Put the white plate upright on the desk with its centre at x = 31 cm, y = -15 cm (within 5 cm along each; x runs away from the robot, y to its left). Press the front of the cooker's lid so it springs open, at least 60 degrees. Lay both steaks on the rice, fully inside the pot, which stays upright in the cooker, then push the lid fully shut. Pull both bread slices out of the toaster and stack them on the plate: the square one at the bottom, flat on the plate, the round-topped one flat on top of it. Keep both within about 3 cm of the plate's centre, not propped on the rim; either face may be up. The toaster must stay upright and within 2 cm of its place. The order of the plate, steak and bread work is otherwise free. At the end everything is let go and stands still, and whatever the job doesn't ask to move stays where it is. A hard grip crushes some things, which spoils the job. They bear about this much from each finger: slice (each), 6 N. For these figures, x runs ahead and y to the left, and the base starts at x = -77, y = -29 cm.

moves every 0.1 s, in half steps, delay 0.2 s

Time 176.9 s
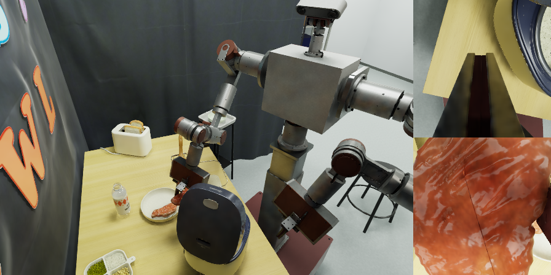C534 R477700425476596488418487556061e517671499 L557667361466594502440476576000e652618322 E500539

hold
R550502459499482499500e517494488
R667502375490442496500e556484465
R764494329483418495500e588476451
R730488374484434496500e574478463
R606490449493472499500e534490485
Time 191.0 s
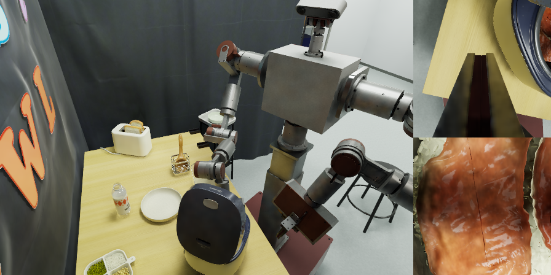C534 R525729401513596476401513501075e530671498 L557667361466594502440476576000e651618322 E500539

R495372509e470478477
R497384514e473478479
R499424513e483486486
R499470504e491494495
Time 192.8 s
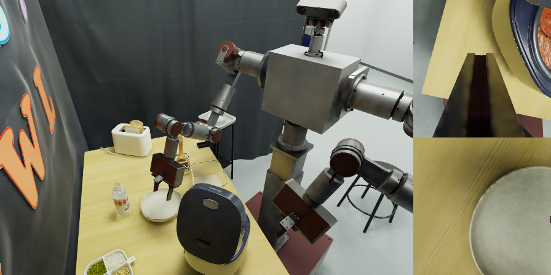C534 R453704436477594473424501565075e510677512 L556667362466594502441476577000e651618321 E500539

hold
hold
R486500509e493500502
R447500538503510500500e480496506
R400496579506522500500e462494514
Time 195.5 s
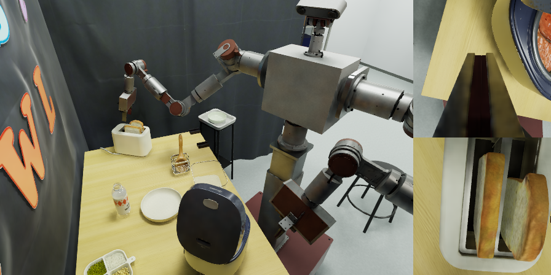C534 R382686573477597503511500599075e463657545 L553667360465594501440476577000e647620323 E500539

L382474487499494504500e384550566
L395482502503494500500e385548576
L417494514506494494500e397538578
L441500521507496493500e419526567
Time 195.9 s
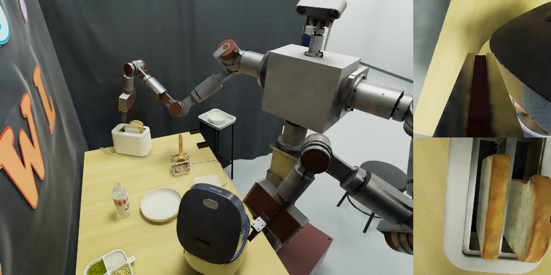C534 R382686572477597503510500599075e462657544 L531661355462592497437477575000e629628333 E500539

L466502518507498496500e453516543
L487502510e482508519
L497500503
hold
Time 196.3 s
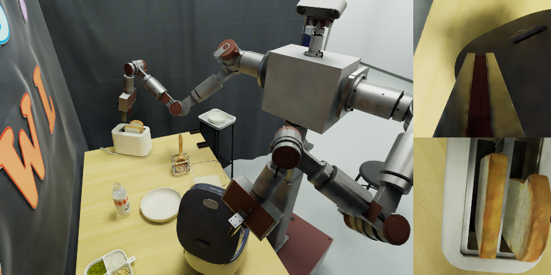C534 R382686573477597503511500599075e463657545 L520661359465594500435476572000e614633345 E500539

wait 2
L498508526e490506510
L489524587500500497500e470520538
L484536653e446534571
L486534688e440540589
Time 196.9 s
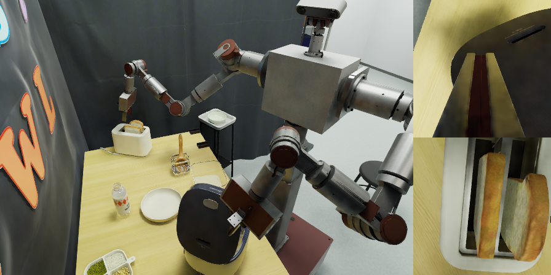C534 R382686573477597503511500599075e463657545 L519662363466594499434476572000e612635348 E500539

L492522676e447534585
L497508619500502503500e464520560
L498500548e488510524
L500500508
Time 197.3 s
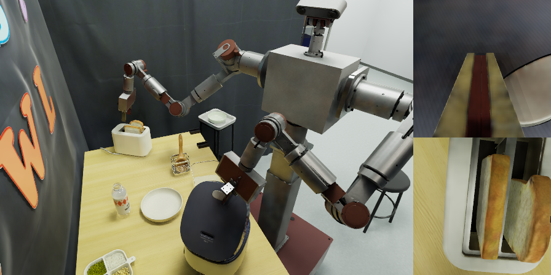C534 R382686572477597503510500599075e462657545 L518668397466594500435477572000e602641362 E500539

hold
hold
hold
L502542518e509528517
L510626562e529588559
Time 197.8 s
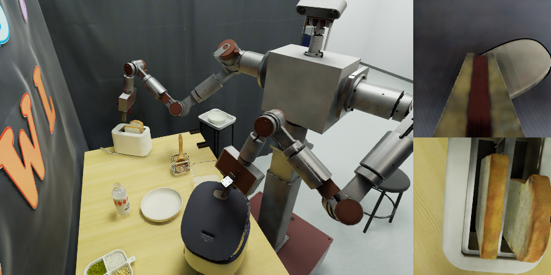C534 R382686573477597503510500599075e463657545 L517668401465594500435476572000e601644366 E500539

L523676606e549626594
L526640600e543600585
L515560551e521544542
L503512511
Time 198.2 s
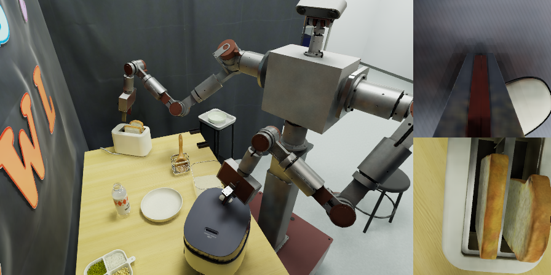C534 R382686573477597503510500599075e463657545 L520693414466594499434477572000e607659376 E500539

hold
hold
hold
R500500500500500500460 L500504500
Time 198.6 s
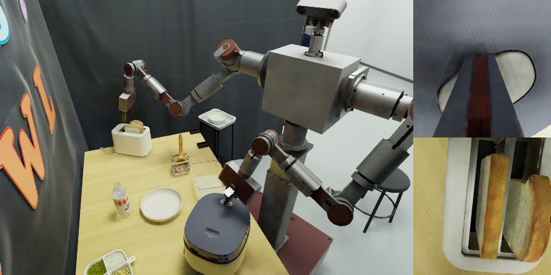C534 R382686573477597503510500599075e463657545 L522698418466594500434477572000e609664381 E500539

R500500500500500500460 L500508500
R501500501500500500474 L500510503e511524535
R501500501500500500490 L500508503e511530544
R500500500500500500495 L501508504
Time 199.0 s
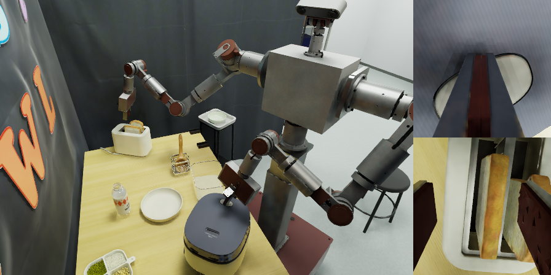C534 R382686573477597503510500599038e463657545 L521698418466594500435476572000e610664381 E500539

L500508503
L501508501e506514525
L501506501e508518530
L500506503
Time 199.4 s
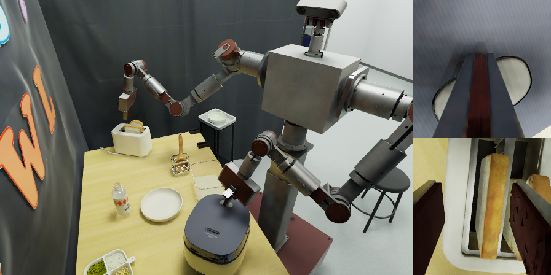C534 R382686573477597503510500599032e463657545 L521700418465594500434476572000e611668387 E500539

L500506503
L501506501
L500506500e505510518
L500506500e506512523
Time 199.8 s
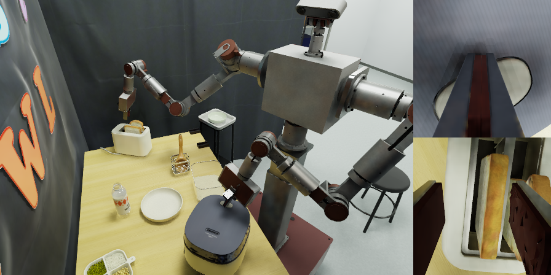C534 R382686573477597503510500599032e463657545 L521701418465594499434476571000e612670390 E500539

L501506504
L501504501
L500504500
L501506501
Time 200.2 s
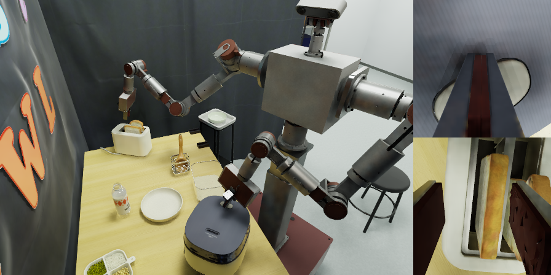C534 R382686573477597503510500599032e463657545 L521702419465594499434476571000e613671393 E500539

L501506501
L499504501e505506515
Le502506516
hold
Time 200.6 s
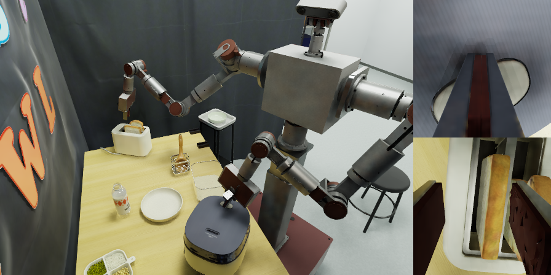C534 R382686572477597503510500599032e462657544 L521702419465594499434476571000e613672394 E500539

hold
hold
L504496473500502497500e502496480
L514476402501504496500e507484438
L527444331501506496500e516468391
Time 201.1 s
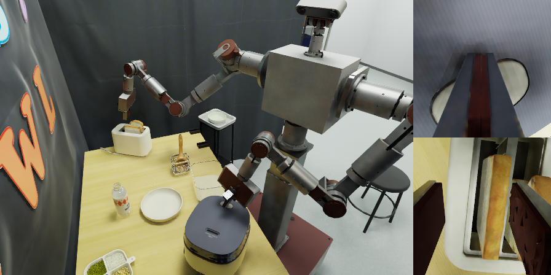C534 R382686572477597503510500599032e462657544 L521702419465594500435476572000e614671393 E500539

L533412298499506499500e520452369
L531396320499508504500e520448384
L524420382500506506500e515462423
L512466453e508484469
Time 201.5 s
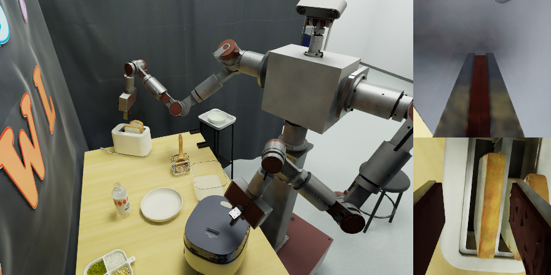C534 R382686573477597503511500599032e463657545 L526689386467594503438477575000e616666375 E500539

L503494491
hold
hold
hold
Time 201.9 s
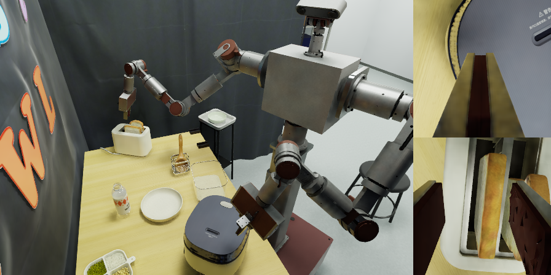C534 R382686573477597503511500599032e463657545 L529682374465594502440476576000e618661366 E500539

R506510503498504496500
R510520507497508489500
R507514504498506493500
R509512505498504493500
R512520508497506489500
R509516505498506490500
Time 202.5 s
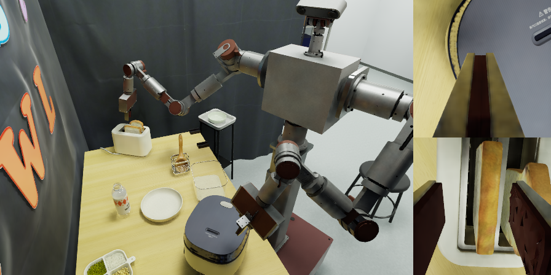C534 R384689574482598502514500599032e462656546 L529682374465594502440476576000e618661366 E500539

R509518505498506493500
R509524505500506492500
R507516504500504494500
R503516503
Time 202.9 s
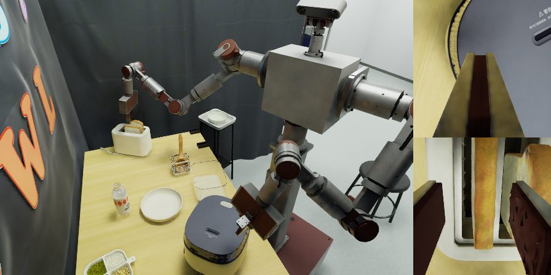C534 R386693575489599502519501598032e461656547 L529682374465594502440476576000e618661366 E500539

R501526501500502497500
R501520501
R501518501
R500524500
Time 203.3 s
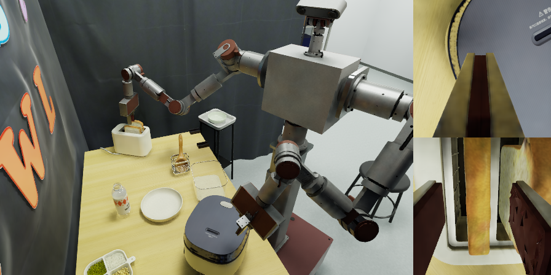C534 R386697576491600502521500598032e462656547 L529682374465594502440476576000e618661366 E500539

R500520500
R500520500
R500526500
R501520499
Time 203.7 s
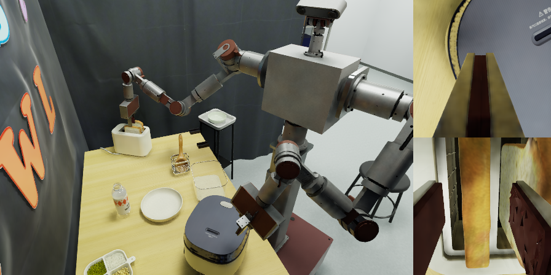C534 R386702576492600502521500598032e463657548 L529682374465594502440476576000e618661366 E500539

R501518499
R500522500
R500522500
R501518501
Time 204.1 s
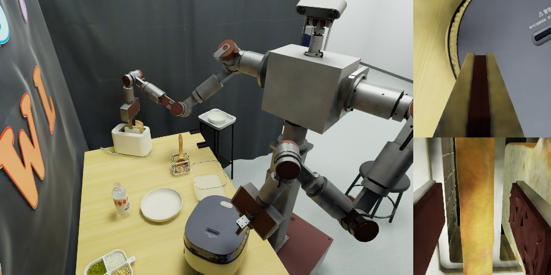C534 R386706576492600502521500598032e464659548 L529682374465594502440476576000e618661366 E500539

R501510501500500500495
R500502500500500500495
R500500500500500500495
R500500500500500500495
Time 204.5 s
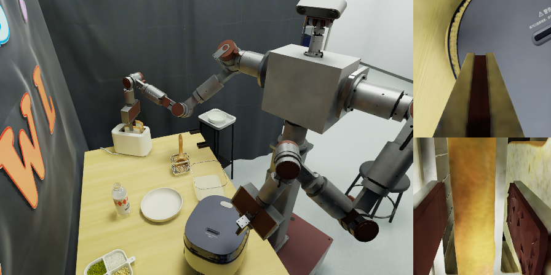C534 R387709576492600502521500598029e465660548 L529682374465594502440476576000e618661366 E500539

R500500500500500500495
R500500500500500500495
R500500500500500500495
R500500500500500500495
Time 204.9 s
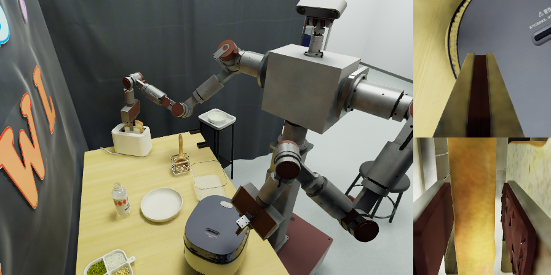C534 R387709576492600502521500598023e465660548 L529682374465594502440476576000e618661366 E500539

R500500500500500500495
R500500500500500500495
R500500500500500500495
R500500500500500500495
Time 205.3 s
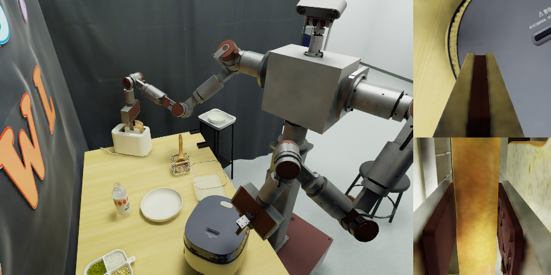C534 R387709576492600502521500598017e465660548 L529682374465594502440476576000e618661366 E500539

hold
hold
hold
hold
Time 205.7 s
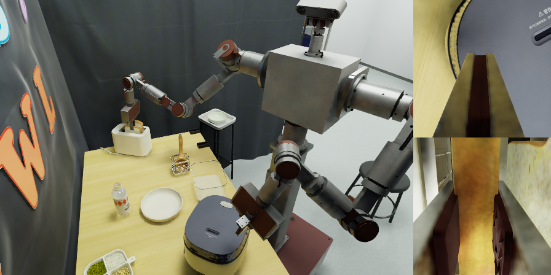C534 R387709576492600502521500598013e465660548 L529682374465594502440476576000e618661366 E500539

R500494500
R500486500
R500480500
R500476500
R499474501
R499472501
R499474501
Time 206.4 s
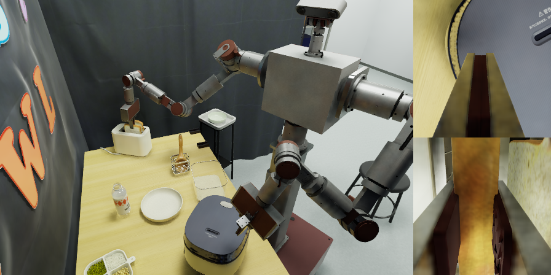C534 R387705576492600501521500598013e464659547 L529682374465594502440476576000e618661366 E500539

R499474501
R501474501
R501476501
R500474500
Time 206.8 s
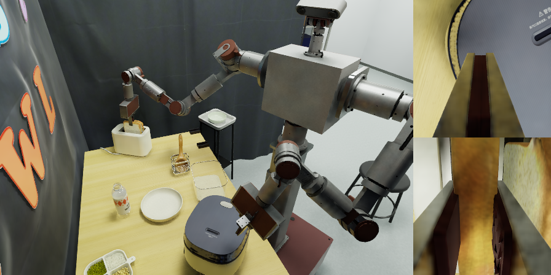C534 R387700576492600501521500598013e462657547 L529682374465594502440476576000e618661366 E500539

R499472501
R499474501
R500474500
R500472500
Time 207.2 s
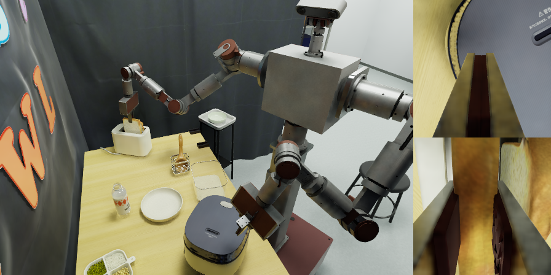C534 R387694576492600501521500598013e460655547 L529682374465594502440476576000e618661366 E500539

R499476501
R499476501
R501472501
R500474500
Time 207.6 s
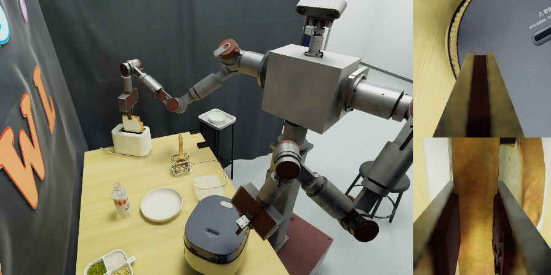C534 R387689576492600502521500598013e459653547 L529682374465594502440476576000e618661366 E500539

R499474501
R499472501
R499482501
R500494500
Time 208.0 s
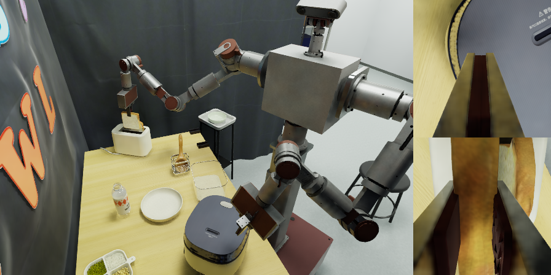C534 R387684576492600502521500598013e457650547 L529682374465594502440476576000e618661366 E500539

hold
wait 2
R491502469490494507500e502494466
R479506400474480519500e510480394
R484514349465474525500e523462342
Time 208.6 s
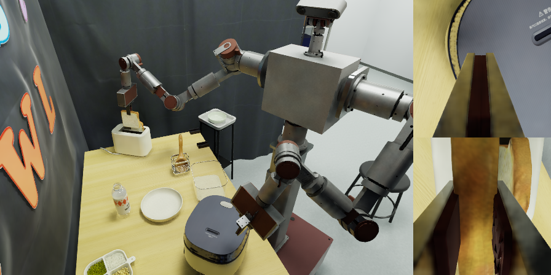C534 R386682575491600500520502598013e457649544 L529682374465594503440476576000e618661366 E500539

R498516368472480518500e525462366
R504510438487492507500e514482439
R502502486
hold
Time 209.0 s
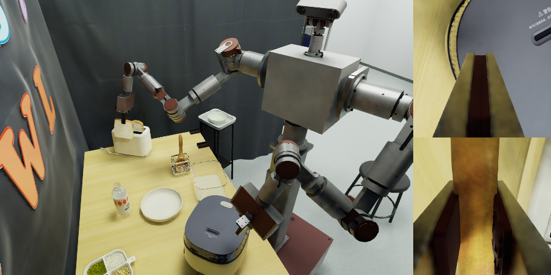C534 R384684551479596479503522598013e460643523 L529682374465594502439476576000e618661366 E500539

hold
hold
R507522476494494497500e504504496
R531572405479478488500e522518483
R573628320457460478500e546536467
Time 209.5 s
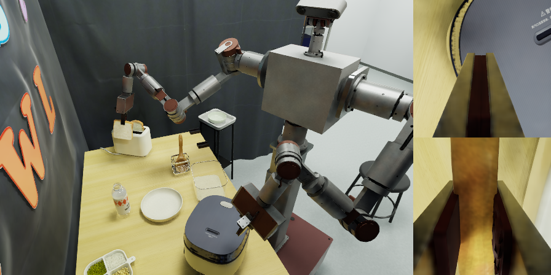C534 R384685549479595478502523597013e461643520 L529682374465594502439476576000e619661366 E500539

R624658258440450473500e566548455
R671652229427450472500e581554450
R611582340456472483500e550532470
R619558354454478481500e550530476
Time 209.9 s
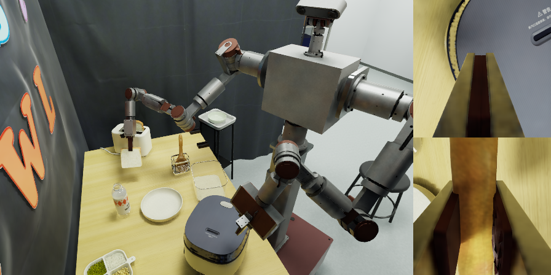C534 R403711510504583444482556581013e470650514 L528682374465594503440476576000e618661366 E500539

R664558311436476477500e569538472
R669544327440482476500e573538470
R604516397463492484500e546522484
R539504462486498495500e518508493
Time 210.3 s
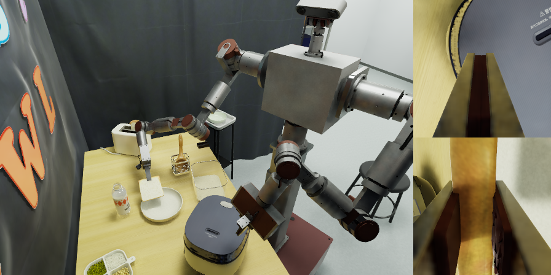C534 R434725473528551419480586547012e483658508 L529682374465594502439476576000e618661366 E500539

R508500494
R500500500
hold
hold
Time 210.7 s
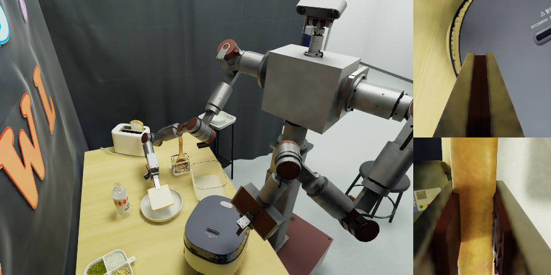C534 R443726464532541414483591537012e488660506 L529682374465594502439476576000e619661366 E500539

hold
R501510501
R500522503
R500528503
R499528501
R499518501
